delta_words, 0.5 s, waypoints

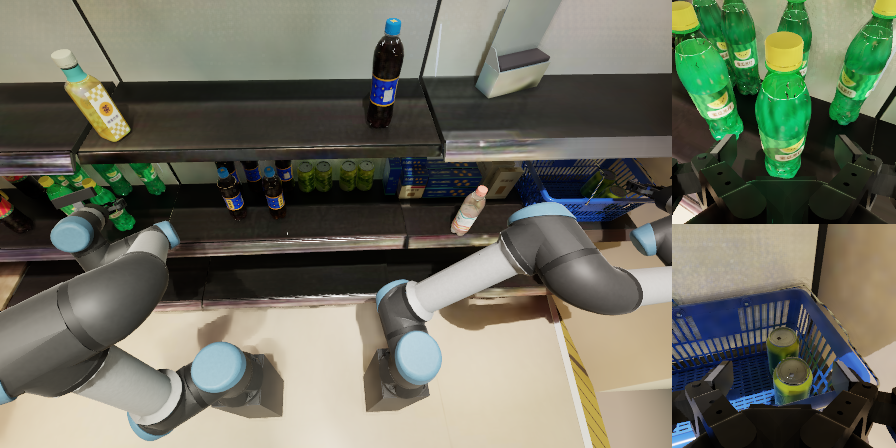R 980 734 660, 22 50 84, 97 0 -26, 85. L -707 786 595, -39 57 72, 88 -1 48, 85. Camera 960, 1 82 57, 100 -2 0

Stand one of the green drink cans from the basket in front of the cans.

R right 6 down 6 away 8 tipnear 1 cw 1 open 1 L right 10 up 18 near 22 tipaway 0 open 1
